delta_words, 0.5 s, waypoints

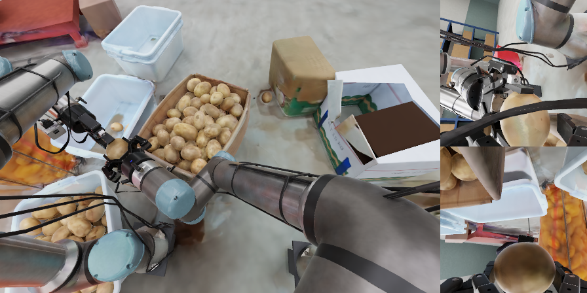R -338 475 232, -77 31 56, -58 1 -81, 69. L -345 476 238, 78 30 -56, -34 94 3, 82. Camera 933, -3 90 44, 100 4 0

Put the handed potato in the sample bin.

R tipaway 0 close 41 L right 10 down 4 near 8 tipaway 0 close 41
